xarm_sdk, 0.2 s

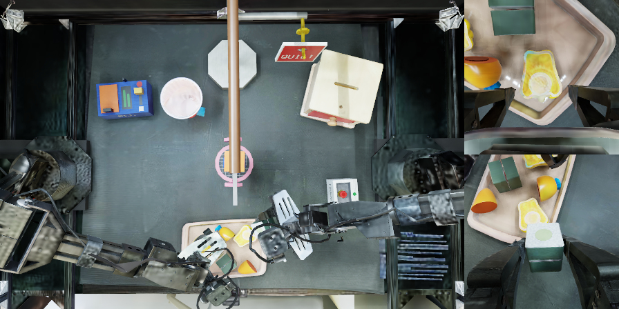R -129 -77 93, -25 59 -77, 92 39 1, 37. L -183 85 36, -1 0 -100, -61 79 0, 59. Camera 19 -3 861, 4 0 -100, 0 -100 0
right.set_servo_cartesian([-129.1, -76.8, 93.2, 179.3, -40.0, 113.5])
right.set_gripper_position(524)
left.set_servo_cartesian([-182.5, 85.4, 35.8, 179.8, -0.4, -142.2])
left.set_gripper_position(837)

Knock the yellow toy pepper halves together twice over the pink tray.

right.set_servo_cartesian([-129.1, -77.1, 93.2, 179.3, -40.0, 113.6])
right.set_gripper_position(0)
left.set_servo_cartesian([-181.7, 86.4, 30.3, 179.7, 0.4, -142.2])
left.set_gripper_position(277)
